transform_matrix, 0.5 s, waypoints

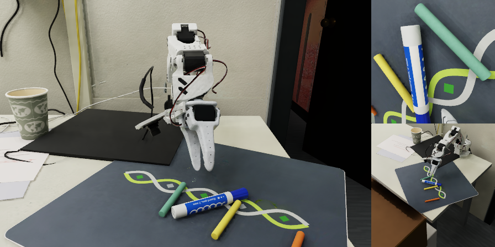R 307 90 61, 46 15 -87, -75 -45 -48, 38. Camera 679 135 265, -92 -17 -36, -18 98 1
matrix: 0.466 -0.754 0.463 0.307 -0.879 -0.453 0.149 0.090 0.097 -0.476 -0.874 0.061; gripper: 0.038

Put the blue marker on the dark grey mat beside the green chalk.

matrix: 0.483 -0.751 0.450 0.317 -0.870 -0.470 0.148 0.098 0.100 -0.463 -0.881 0.053; gripper: 0.037
